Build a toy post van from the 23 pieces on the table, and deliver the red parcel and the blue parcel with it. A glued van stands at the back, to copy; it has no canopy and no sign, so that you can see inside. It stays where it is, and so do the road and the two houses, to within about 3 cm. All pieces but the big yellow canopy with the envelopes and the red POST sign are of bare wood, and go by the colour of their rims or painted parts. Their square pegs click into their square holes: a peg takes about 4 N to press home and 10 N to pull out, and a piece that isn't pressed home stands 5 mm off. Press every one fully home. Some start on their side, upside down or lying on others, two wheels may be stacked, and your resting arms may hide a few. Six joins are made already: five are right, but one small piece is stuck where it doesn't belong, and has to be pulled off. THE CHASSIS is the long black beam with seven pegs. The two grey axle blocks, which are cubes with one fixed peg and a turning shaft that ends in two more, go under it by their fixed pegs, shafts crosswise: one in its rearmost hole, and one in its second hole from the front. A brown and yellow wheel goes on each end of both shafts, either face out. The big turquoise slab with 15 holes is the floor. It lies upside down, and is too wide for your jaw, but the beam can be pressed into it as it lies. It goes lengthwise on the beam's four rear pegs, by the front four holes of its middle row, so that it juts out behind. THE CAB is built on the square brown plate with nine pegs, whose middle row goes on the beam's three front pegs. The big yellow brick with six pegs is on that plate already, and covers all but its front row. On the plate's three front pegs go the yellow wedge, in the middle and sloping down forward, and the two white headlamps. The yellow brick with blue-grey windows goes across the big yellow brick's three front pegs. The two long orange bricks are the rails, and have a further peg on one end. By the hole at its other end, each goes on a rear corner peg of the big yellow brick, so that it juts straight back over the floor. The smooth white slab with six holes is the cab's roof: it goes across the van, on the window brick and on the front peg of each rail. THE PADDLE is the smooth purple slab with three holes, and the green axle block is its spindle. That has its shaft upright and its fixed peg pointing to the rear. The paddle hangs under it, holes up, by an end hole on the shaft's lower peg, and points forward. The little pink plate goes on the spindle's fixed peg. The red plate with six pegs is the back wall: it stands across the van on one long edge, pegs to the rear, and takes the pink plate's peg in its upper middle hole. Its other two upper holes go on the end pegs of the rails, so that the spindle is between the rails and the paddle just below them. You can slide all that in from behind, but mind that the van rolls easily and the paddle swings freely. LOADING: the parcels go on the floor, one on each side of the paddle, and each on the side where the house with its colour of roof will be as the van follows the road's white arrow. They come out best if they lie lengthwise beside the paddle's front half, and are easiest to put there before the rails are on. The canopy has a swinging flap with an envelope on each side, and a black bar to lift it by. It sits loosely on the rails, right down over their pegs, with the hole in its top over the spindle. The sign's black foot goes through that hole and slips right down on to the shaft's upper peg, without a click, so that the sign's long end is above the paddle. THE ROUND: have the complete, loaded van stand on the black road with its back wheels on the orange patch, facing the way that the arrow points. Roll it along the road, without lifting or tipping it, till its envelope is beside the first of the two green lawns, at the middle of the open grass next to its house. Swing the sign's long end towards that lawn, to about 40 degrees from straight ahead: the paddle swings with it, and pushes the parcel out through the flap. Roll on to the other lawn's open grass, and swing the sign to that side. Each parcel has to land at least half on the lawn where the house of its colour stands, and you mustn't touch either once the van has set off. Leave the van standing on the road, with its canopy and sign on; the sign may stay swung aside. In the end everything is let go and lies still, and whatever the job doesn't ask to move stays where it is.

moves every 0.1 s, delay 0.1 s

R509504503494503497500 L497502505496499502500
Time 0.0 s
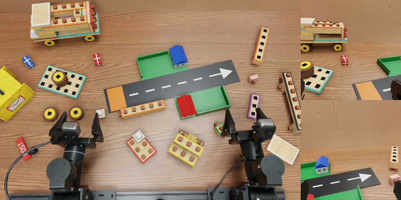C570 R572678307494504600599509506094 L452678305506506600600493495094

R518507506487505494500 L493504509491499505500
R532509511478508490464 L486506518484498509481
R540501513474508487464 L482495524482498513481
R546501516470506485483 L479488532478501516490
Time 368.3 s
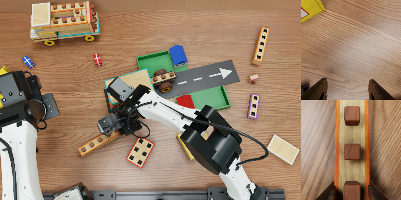C570 R474719299458588476448499585031 L423684311485591540593499536046

R502502499
R501501499
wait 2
R501501500500500499532
R501501500500500499532
R501501500500500499525
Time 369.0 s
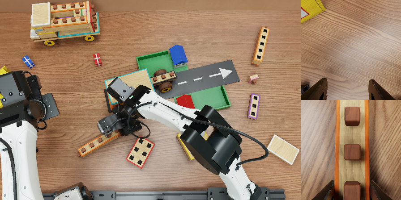C570 R474719298458588476448499585061 L423684311485591540593499536046

hold
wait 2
R503493503
R506485505
R508477508
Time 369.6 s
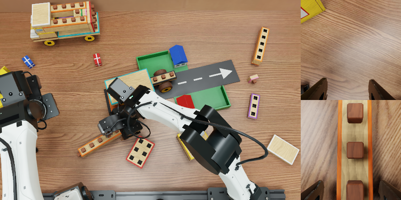C570 R476719297461588474448503585062 L423684311485591540593499536046

R506469512503500503500
R505463517504502505500 L512506496496510501500
R503458519506503506500 L524512492493520503500
R516453521507514504500 L543523484487536504509
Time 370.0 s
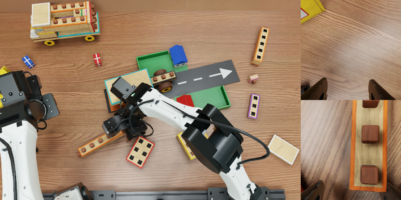C570 R481718297465589471449508585062 L424684312486591540595501530046

R531450522508525502500 L557533475481548505509
R554450521506541498500 L564536471480556506500
R566454522505553495500 L564535471481560507500
R573458521503561494500 L563537469480561507500
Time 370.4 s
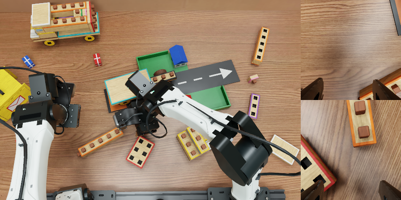C570 R496706300462591487477504597062 L444693306498597526597508476054

R575460521503564495500 L561539468479561507500
R576461522503566498500 L553540469481554506500
R578462521503568499500 L544539472483547506500
R580464519504568501500 L525533477488531504500
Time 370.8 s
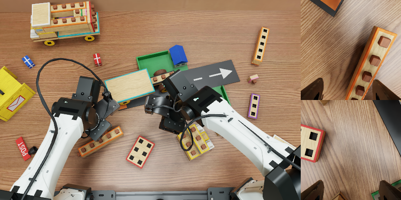C570 R520694305467594513539501592062 L464704298502600507565504424054

R580465517505568503500 L512527485493518502500
R571469515505560504500 L502517489496508501500
R561473512505552504500 L501511490496505501500
R539483508504535503500 L500508490496503501500
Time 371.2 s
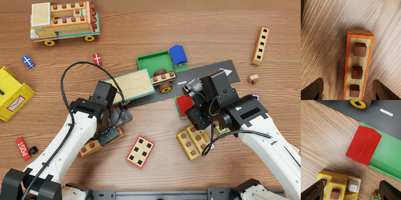C570 R542685309480592533585500553062 L467709297502600503555502416054

R521490504503521502500 L500507490496502501500
R511494502503511501500 L500507490496502501500
R508494501503507501500 L500507491497502501500
R507493501503505501500 L500506492497502501500
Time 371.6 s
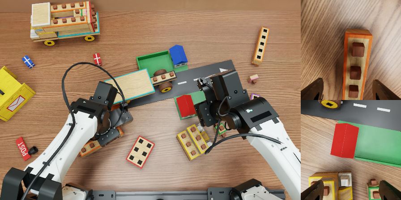C570 R545685310484592535591500540062 L467710295501600502553501415054

R506492502503504501500 L500503495
R505493502503503501500 L500501498
R503496502
R501497501
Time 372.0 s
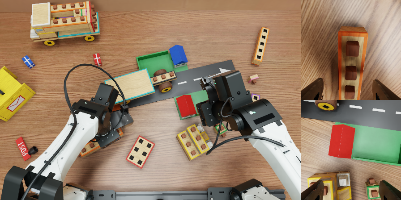C570 R547683310485591538593500537062 L467710295501600501552500415054

hold
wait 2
L501508499499502500500
L502515498499503500500
L502514498499503500500
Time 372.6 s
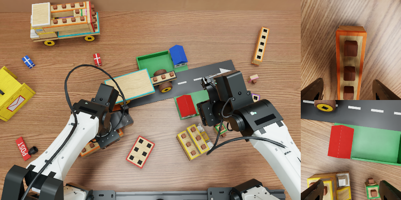C570 R547683310485591538593500537062 L467713294500600499551499414055

L501512500
L501511503
L501511502
L501510501
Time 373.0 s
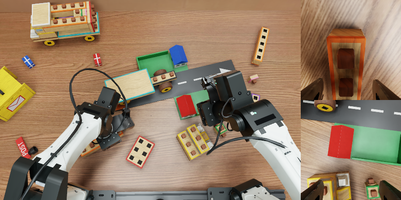C570 R547683310485591538593500537062 L468717293500600498550499413055

L501506502
L501506503
L501507503
L501508502
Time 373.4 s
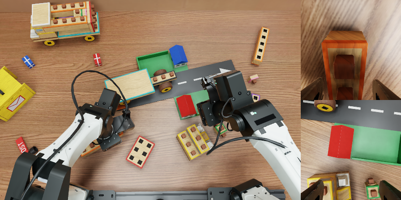C570 R547683310485591538593500537062 L468720293500600499550499413055

L501506501
L501503502
L501501503
L501500503
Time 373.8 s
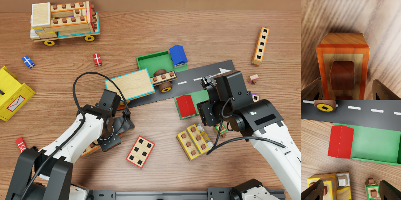C570 R547683310485591538593500537062 L468721293500600498550498413055

L501500503
L501500503
L501500502
hold
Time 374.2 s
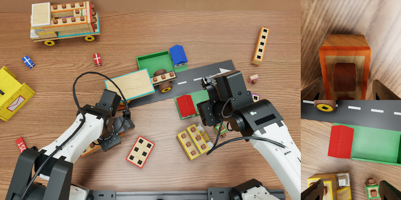C570 R547683310485591538593500537062 L468721294500600499550499413055

hold
L500500501501500500460
L500500500501500500460
L500500499500500500465
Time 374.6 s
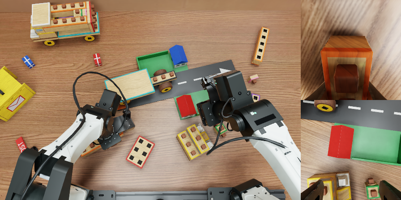C570 R547683310485591538593500537062 L468721294500600500550500413031

L500499499500500500469
L500499499500500500469
L500500499500500500469
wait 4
R513500503500505500500 L500493500
R526500506500511500500 L500487500
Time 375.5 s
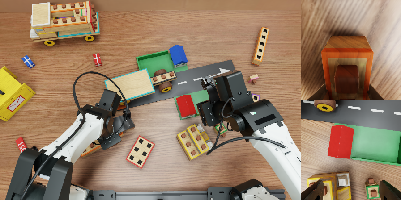C570 R548683311485591539593500536062 L468721294500600500550500413031

R546501510500519500500 L511475505
R559502511499524500500 L523465513503500499490
R556504509499522500500 L545459525506498497490
R546504506498519499500 L560458530507496497490
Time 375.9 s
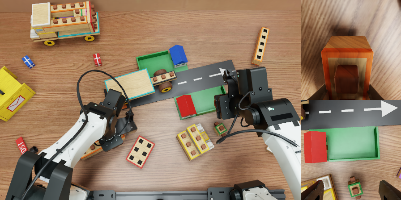C570 R565682315495591542599500512062 L473714293499600496546497411031

R526504503498510499500 L569463522505494497490
R512504502499505499500 L572469514503492498490
R504504501 L572471503502491498490
R503504501 L574471498502490497490
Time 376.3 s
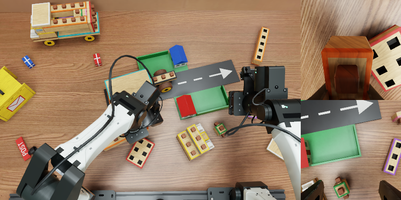C570 R571682316498590543600500504062 L496705296499600499544500410031

R503504500 L570475492502490497490
R503504500 L568478488501490497490
R502504501 L552493490501491497490
R502504500 L539505494501492497490
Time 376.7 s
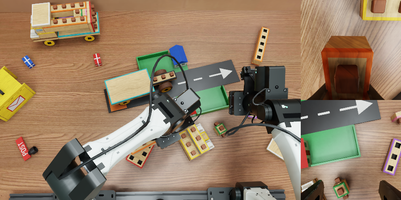C570 R571682316499591543600500504062 L516700290499600500547501412031

R501503500 L523510499500493498490
R501502499 L518509504500494497490
L513504505501495497490
L510500504500497498490
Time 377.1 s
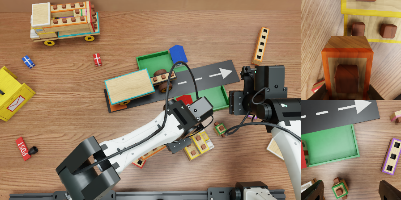C570 R572682316499591542600499503062 L521704289500600501551501414031

L508499503
L507499503
L508498503
L508497503
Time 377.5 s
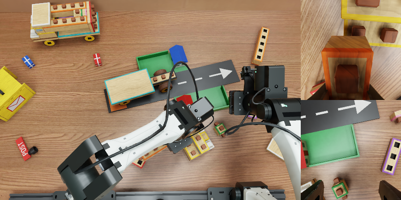C570 R572682316499591542600500503062 L521704289499600500551501414031

L508496503
L506496503
L504497501
hold
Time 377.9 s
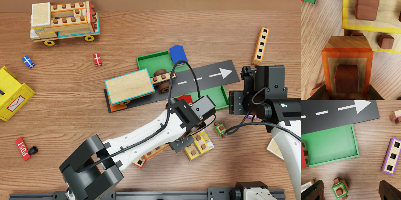C570 R572683316499591542600500503062 L523704290501600500552500415031

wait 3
L500500500499504500490
L499500499498508501490
L501502498499507501490
L502504498499506500490
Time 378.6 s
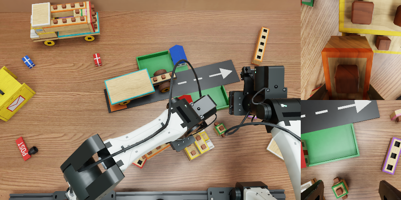C570 R572683316499591542600500503062 L523704290501600499550499413031

L502504499500504500490
L501503499
L500502500
hold
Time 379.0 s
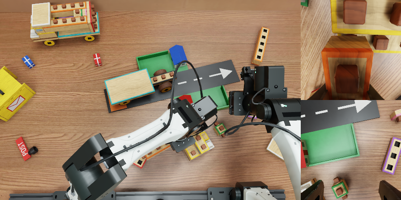C570 R572683316499591542600500503062 L523704289500600499548499412031

hold
L503503501500502499490
L505504501501502497490
L505505501
L501505499
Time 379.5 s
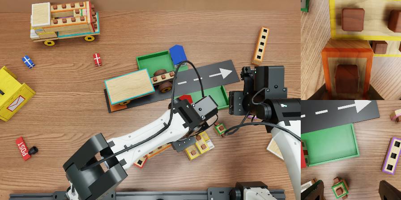C570 R572683316499591542600500503062 L525705290503600500547499412031

L499505497
L498505497
L498505496
L498505496
L498505497
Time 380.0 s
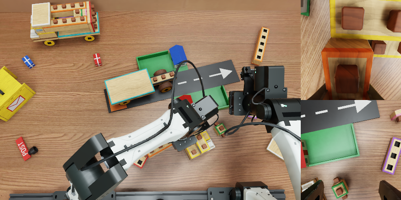C570 R572683316499591542600500503062 L526705290504600500547499412031

L497505497
L496504497
L497503498
L498501499
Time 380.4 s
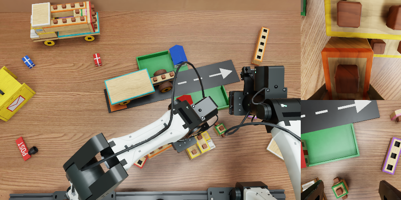C570 R572683316499591542600500503062 L525706289503600499546498411031

hold
hold
L499500503500502501490
L498500505499504503490
L499500505499503502490
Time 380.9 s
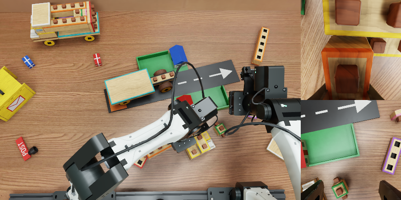C570 R572683316499591542600500503062 L525707289502600499545498410031

L501498506
L501498505
L502498505
L502498505
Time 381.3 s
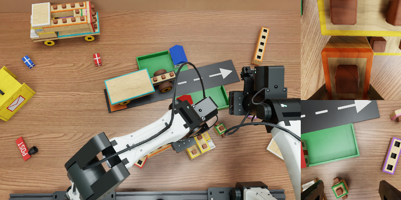C570 R572683316499591542600500503062 L525706289502600498543498410031

L502498505
L501498504
L501498503
L500499503
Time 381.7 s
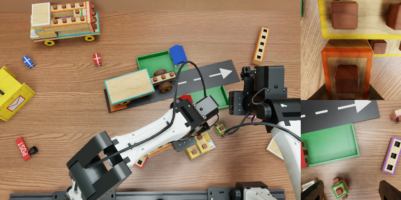C570 R572683316499591542600500503062 L525706290501600498542498409031

L500499502
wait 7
L500500500
L500501500
L499502500
L499503499500500501490
L498504499
L498504499
L498504499
L498504499
L498504499
L498504499
L498504499
L498504499
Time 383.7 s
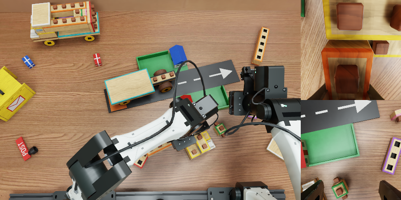C570 R572683316499591542600500503062 L525706290502600498543498410031

L498504498
L498504498
L498504498
L498503497
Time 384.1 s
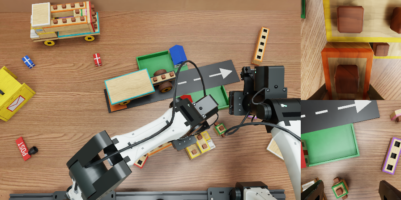C570 R572683316499591542600500503062 L526707290502600498543498410031

L498503498
L497503498
L498502498
hold
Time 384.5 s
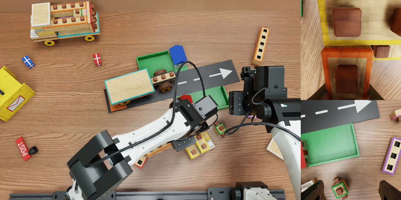C570 R572683316499591542600500503062 L525708290501600498543497410031

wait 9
L497509498500499501490
L494519495499497503490
L488526492497497506490
L485530491496498508490
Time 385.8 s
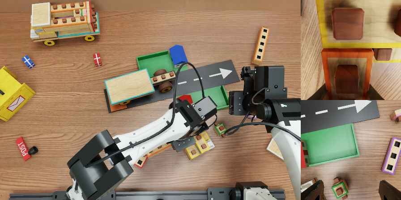C570 R572683316499591542600500503062 L525709290501600498545498411031

L485529490495499508490
L485528490495499508490
L485528490495499508490
L485528491495499509490
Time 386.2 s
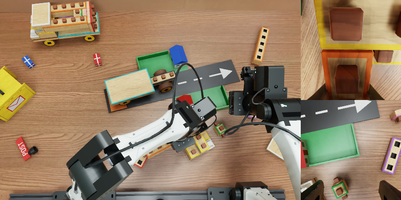C570 R572683316499591542600500503062 L525709290502600499545498411031

L485528491495500509490
L489520493496500506490
L493512496498500504490
L495507497499500502490
L498502499500500501490
L498502499
L498503499
L498503499
L498503499
L498503499
L498503499
L498503499
L498502499
L498502499
L498502499
L498502499
L498502499
L498502499
L499502500
L500501500500500500490
L500501500500500500531
L500501500500500500531
L500500500500500500524
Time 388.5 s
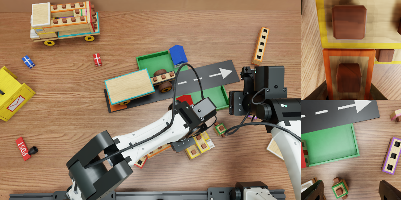C570 R572683316499591542600500503062 L524710289500600499545499411060

L503497502
L504497502
L504497502
R508506513502503500500 L504490502
R517512525505506500500 L503483502
R529524539507510499494 L505475503
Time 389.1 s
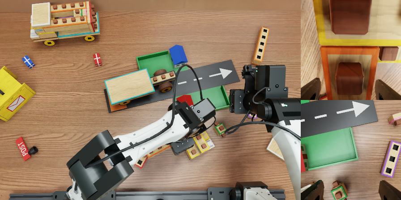C570 R574683321501588547600500499062 L524710289499600498545499411060

R535532545507512499494 L506470503501501497500
R539536549508513498500 L507467504502501496500
R541538550508514498500 L506466503502501496500
R542538549508515498500 L506462503503500495500
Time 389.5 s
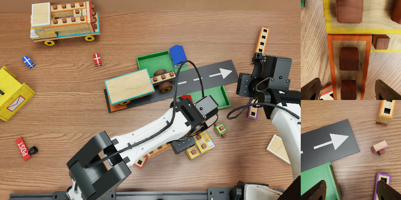C570 R587692340509580559599499486057 L523704289497600497545498411060

R543538549507516499500 L506457503503500495500
R540536546506515499500 L506463504503500494500
R537530548507514499500 L507471504504500493500
R527516540507510498500 L505480502503501495500
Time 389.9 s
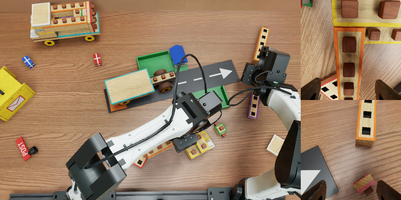C570 R600707356519575564596500472057 L524698290498600497545498411060

R519508529505507499500 L503482501502501495500
R510501517503504499500 L503483502502500495500
R507495513503503499500 L504483502502500495500
R506493510503503499500 L504484501502501496500
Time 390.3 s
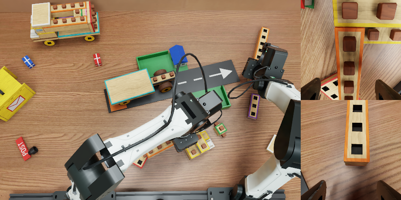C570 R603711361522574564595500468057 L524696290500600498545499411060

R505493509503502499500 L503489501502501497500
R505494509502502499500 L501496500
R505494508
R504496506
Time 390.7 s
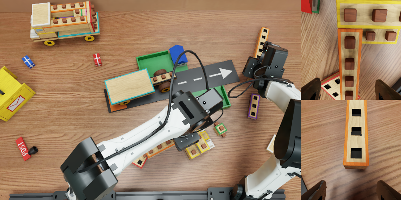C570 R604709363523572565595500467057 L525693290502600500545499411060

R502499503
hold
hold
hold
